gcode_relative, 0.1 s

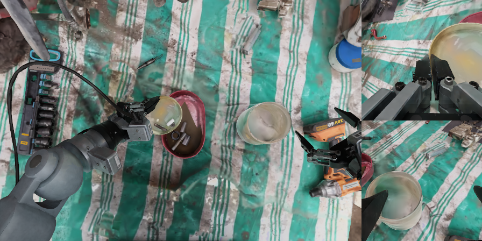R 359 -309 217, 69 36 -63, 50 -86 6, 101. L 417 51 146, 58 -60 -55, -78 -19 -60, 3. Camera 299 1 856, 9 -1 -100, 0 -100 1

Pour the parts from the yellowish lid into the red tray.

T1 G91 G1 X0.0 Y0.0 Z0.0 A0.0 B0.0 C0.0 S101.4
T2 G91 G1 X2.9 Y-9.0 Z1.6 A1.3 B-1.7 C-2.1 S0.0
